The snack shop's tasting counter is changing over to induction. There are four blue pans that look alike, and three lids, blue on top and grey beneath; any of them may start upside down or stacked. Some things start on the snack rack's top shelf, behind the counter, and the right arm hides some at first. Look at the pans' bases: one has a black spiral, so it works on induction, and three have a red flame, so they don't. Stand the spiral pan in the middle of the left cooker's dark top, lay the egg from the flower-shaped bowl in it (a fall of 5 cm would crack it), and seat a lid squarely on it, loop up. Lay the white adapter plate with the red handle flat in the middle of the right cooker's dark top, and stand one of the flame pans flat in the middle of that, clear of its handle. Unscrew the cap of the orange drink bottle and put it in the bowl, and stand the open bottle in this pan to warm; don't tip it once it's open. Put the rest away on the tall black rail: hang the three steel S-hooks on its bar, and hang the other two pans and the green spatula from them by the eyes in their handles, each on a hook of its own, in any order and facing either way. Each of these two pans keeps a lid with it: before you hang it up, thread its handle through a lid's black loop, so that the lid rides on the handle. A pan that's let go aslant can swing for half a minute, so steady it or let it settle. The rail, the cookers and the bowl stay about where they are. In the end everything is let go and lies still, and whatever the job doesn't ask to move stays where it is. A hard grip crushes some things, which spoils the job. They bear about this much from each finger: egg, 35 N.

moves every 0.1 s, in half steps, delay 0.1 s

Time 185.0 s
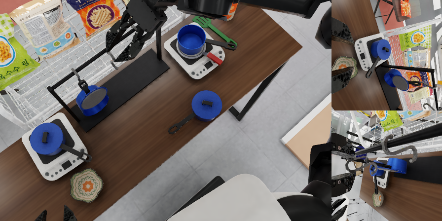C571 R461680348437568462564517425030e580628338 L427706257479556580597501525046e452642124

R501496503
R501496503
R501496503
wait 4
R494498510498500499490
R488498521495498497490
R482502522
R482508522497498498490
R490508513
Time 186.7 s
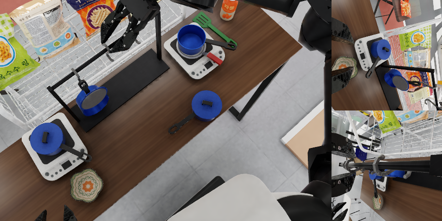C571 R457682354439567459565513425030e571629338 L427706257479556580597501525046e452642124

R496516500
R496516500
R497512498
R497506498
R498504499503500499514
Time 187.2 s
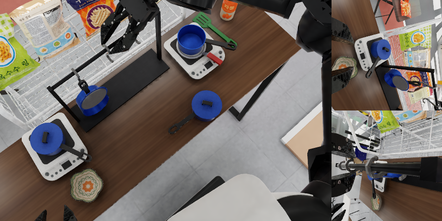C571 R457684355439567459565513425030e570630338 L427706257479556580597501525046e452642124

R499504497501500498514
R500504496500498500511
R499504497500498500506
R499504497
hold
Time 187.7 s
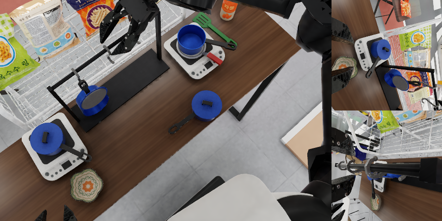C571 R457684355439568459565513425041e570630338 L427706257479556580597501525046e452642124

hold
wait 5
R525476517500502500500
R548450533
R562450544498514499500
R561466539498524496500
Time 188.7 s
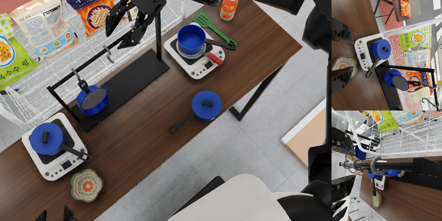C571 R463679358439568460564513424041e575628338 L427706257479556580597501525046e452642124

R554480526499520495500
R551480524499522495495
R558482528496528495495
R549484523498522496500
R548486522498522496500
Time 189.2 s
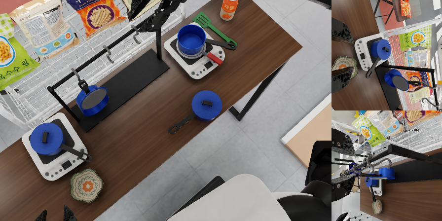C571 R477673367434570473546508411038e590623336 L427706257479556580597501525046e452642124

R555484524496528495500
R548486525498522496500
R546486521498520496500
R556486527497528493500
R550486526498524496500
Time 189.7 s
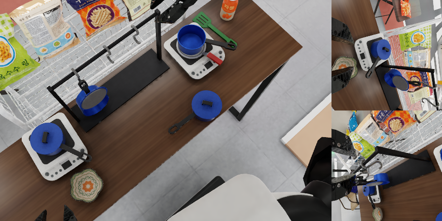C571 R490670373433573486525505403038e600622333 L427706257479556580597501525046e452642124

R546486521498520496500
R558488528497528493500
R547488523498522496500
R546496521497520498500
R558504528496528495500
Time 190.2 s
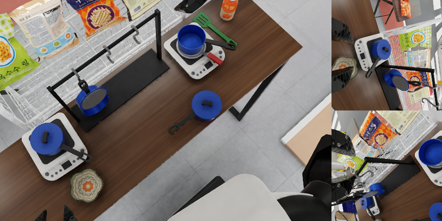C571 R502668379435576499504502400038e607621330 L427706257479556580597501525046e452642124

R548502525498524496500
R541506520498520496500
R554518526498526496500
R549518523498524496500
R544524520498520496500
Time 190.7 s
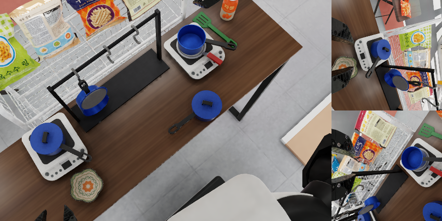C571 R516671386440579512481500402038e613623328 L427706257479556580597501525046e452642124

R547530523498522496500
R554536523496524495500
R547546519495522497500
R542556519497520498500
R544564520496520495500
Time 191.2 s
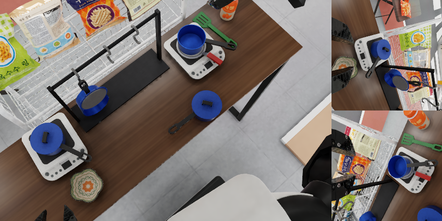C571 R527680392446582521463500407038e617626326 L427706257479556580597501525046e452642124

R525538508497512498500
R519540507498508499500
R523556512498510499500
R530574509497512498500
R519546507498508499500
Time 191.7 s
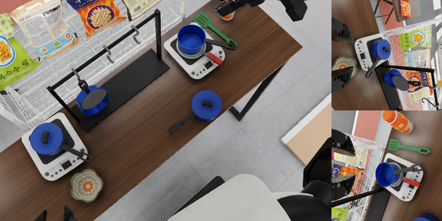C571 R533693396451583526453500412038e619630325 L427706257479556580597501525046e452642124

R519546504497508498500
R520556510498510499500
R530574511497512498500
R522546506497508498500
R520544505498508499500
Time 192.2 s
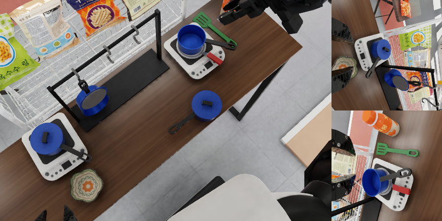C571 R538707398454584529446499416038e621633324 L427706257479556580597501525046e452642124

R522556511498512499500
R534576509498514496500
R521546508499508497500
R519546504497508498500
R521556512498510499500
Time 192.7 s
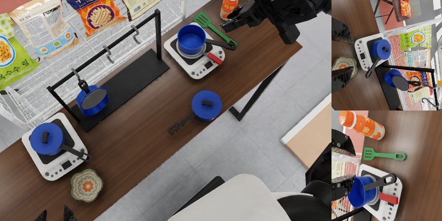C571 R542720400458585532440500420038e621635324 L427706257479556580597501525046e452642124

R530568509497512498500
R522546506498508499500
R515536507499506497500
R514534508499506497500
R514536504498506499500
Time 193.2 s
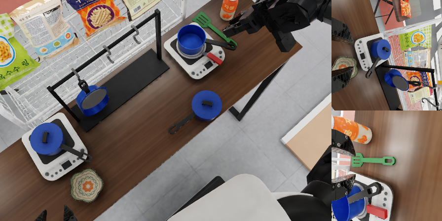C571 R546732402462586534434500425038e619636325 L427706257479556580597501525046e452642124

R516530505498506499500
R511522504
R509516505500504500500
R508516502
R508516502
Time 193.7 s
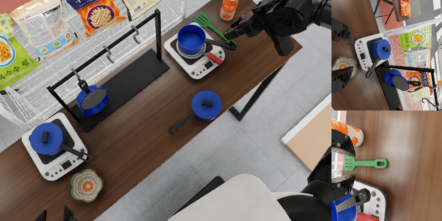C571 R549737403463586535432500427038e618637326 L427706257479556580597501525046e452642124

R507516504498504499500e491494506
R507514504e491494506
R507506504
R503502502
hold
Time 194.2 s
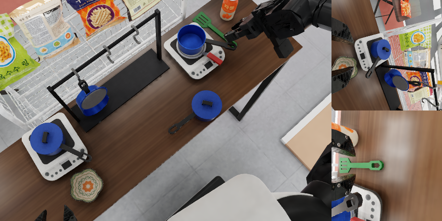C571 R550741403465587535430500428038e616637327 L427706257479556580597501525046e452642124

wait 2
R495516509
R490530513
R492534509
R500520504
R500514504
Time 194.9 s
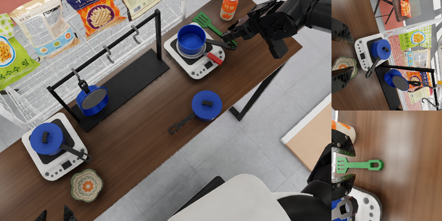C571 R548745405464587535430500428038e612638330 L427706257479556580597501525046e452642124

R496516507
R494518506
R497516505
R498514503
R498514503
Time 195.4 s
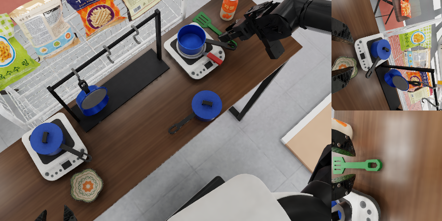C571 R546749407464587535430500428038e609639331 L427706257479556580597501525046e452642124

R498514503
R501510503500500500463
R502504501500500500463
R502502501500500500472
R502500501500500500488
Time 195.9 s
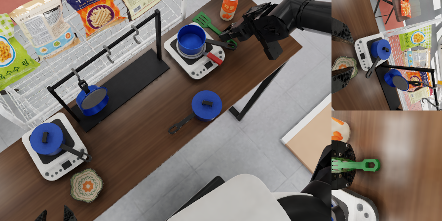C571 R546751407464587535430500428013e608639332 L427706257479556580597501525046e452642124

R500500500500500500488
R500500500500500500488
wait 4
R504456498
R505414496
R511388490
R518388474
R519398465496508507490
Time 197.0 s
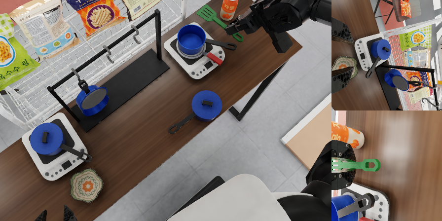C571 R550735405465587534430500428014e615636328 L427706257479556580597501525046e452642124

R505404461490516513490
R486430468485522517490
R477458479482526517490
R475476483481526516490
R475482487481528516490
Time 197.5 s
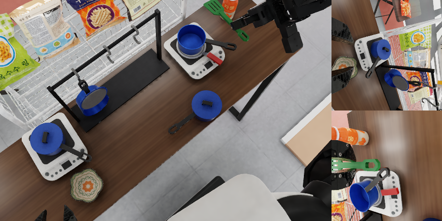C571 R549718396461587530419483444014e624635321 L427706257479556580597501525046e452642124

R472484488481528516490
R475488487481528516490
R476488486479528515490
R477488484479528515490
R478490487481528516490
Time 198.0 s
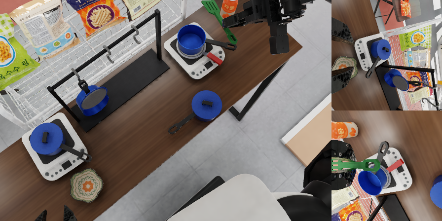C571 R541713392454586524412462471014e624635321 L427706257479556580597501525046e452642124

R475490483479526515490
R475490480479526515490
R474488482481528516490
R475492480479528515490
R473490479479526515490
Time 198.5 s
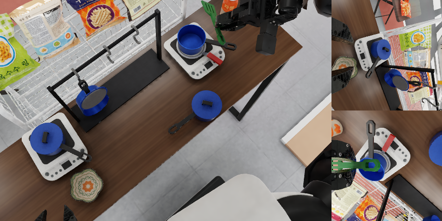C571 R534710389448582522416446503014e627637319 L427706257479556580597501525046e452642124

R475488480479526515490
R475488480479526515490
R473488479479526515490
R473490479478526517490
R473490479478528517490
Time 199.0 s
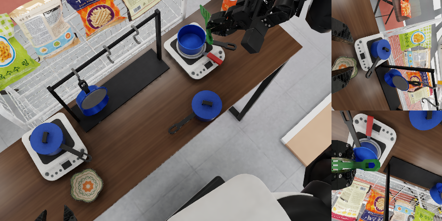C571 R527706385441578520430438534014e629639317 L427706257479556580597501525046e452642124

R473488479481528516490
R471486475481526516490
R470486477479526515490
R470486480479526515490
R470484480480526518490
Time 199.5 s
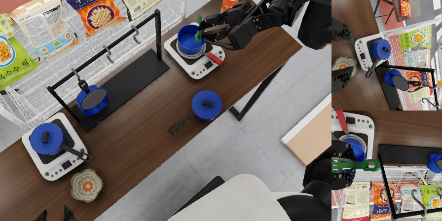C571 R520703380435573522452438562014e631640314 L427706257479556580597501525046e452642124

R473484479480526518490
R473486479481526516490
R470486480481526516490
R468488476481526516490
R463490476481526516490
